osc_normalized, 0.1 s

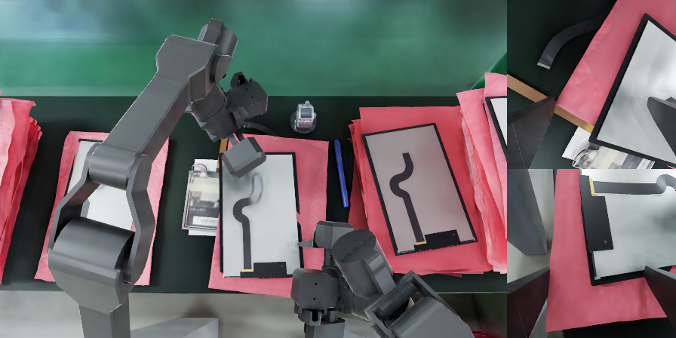R 177 -45 34, 28 53 -80, 96 -11 26, 86. L 399 64 57, -9 -30 -95, -86 -46 22, 86. Camera 134 36 680, 33 0 -94, 0 -100 0

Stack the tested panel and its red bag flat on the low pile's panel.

[0.001, 0.031, 0.016, 0.000, 0.000, 0.000, -1.00, 0.000, 0.034, 0.014, 0.009, -0.003, -0.003, -1.00]
